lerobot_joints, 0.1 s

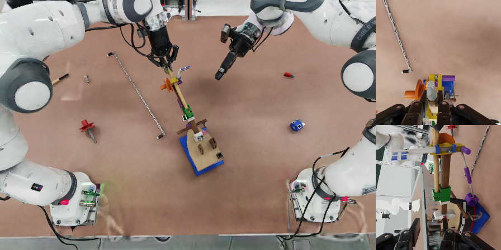R joints 10 30 14 -97 52 86 -50, 405 -107 266, -72 59 -35, 36 -11 -93, 34. L joints -20 28 -18 -87 -17 99 -57, 452 98 251, -44 -19 -88, 43 -90 -3, 15. Camera -85 18 1042, 34 0 -94, -1 -100 -1
{"right_j1.pos": 9.9, "right_j2.pos": 30.0, "right_j3.pos": 14.1, "right_j4.pos": -97.0, "right_j5.pos": 51.7, "right_j6.pos": 85.6, "right_j7.pos": -50.2, "right_grip.pos": 40, "left_j1.pos": -19.8, "left_j2.pos": 27.6, "left_j3.pos": -17.9, "left_j4.pos": -87.0, "left_j5.pos": -16.9, "left_j6.pos": 99.1, "left_j7.pos": -57.5, "left_grip.pos": 17}

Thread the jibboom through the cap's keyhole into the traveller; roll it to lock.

{"right_j1.pos": 9.9, "right_j2.pos": 30.0, "right_j3.pos": 14.1, "right_j4.pos": -97.0, "right_j5.pos": 51.7, "right_j6.pos": 85.6, "right_j7.pos": -50.2, "right_grip.pos": 40, "left_j1.pos": -20.6, "left_j2.pos": 30.5, "left_j3.pos": -17.5, "left_j4.pos": -82.6, "left_j5.pos": -16.0, "left_j6.pos": 95.2, "left_j7.pos": -60.6, "left_grip.pos": 33}
